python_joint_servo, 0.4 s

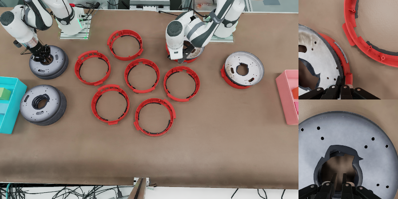R joints -2 -7 -24 -175 -12 170 110, 271 -633 48, 2 1 -100, -83 56 -1, 14. L joints -22 13 -28 -139 1 134 -102, 243 189 78, -23 16 -96, 72 -64 -28, 4. Camera 881 24 1056, -33 0 -95, -1 100 0
right.servo_j([-0.043, -0.117, -0.418, -3.058, -0.215, 2.970, 1.917])
right.gripper.move(0.014)
left.servo_j([-0.389, 0.224, -0.492, -2.420, 0.011, 2.345, -1.774])
left.gripper.move(0.004)

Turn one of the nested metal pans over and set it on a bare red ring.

right.servo_j([-0.009, -0.049, -0.436, -3.025, -0.165, 2.986, 1.884])
left.servo_j([-0.403, 0.267, -0.483, -2.388, 0.029, 2.331, -1.810])
left.gripper.move(0.000)
